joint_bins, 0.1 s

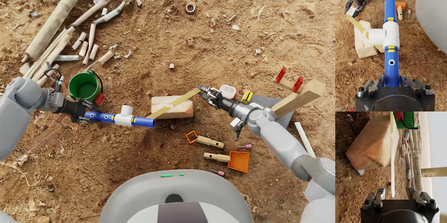R joints -31 58 -38 46 -52 24 27, 548 -114 101, 58 72 -37, 30 23 92, 46. L joints 19 -33 37 -65 -17 -20 66, 415 276 184, -8 -62 -78, -98 17 -4, 32. Camera 148 25 1255, 26 0 -97, -2 -100 0

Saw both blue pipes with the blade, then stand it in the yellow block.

129 130 128 126 128 128 128 125 128 128 128 128 128 128 128 0
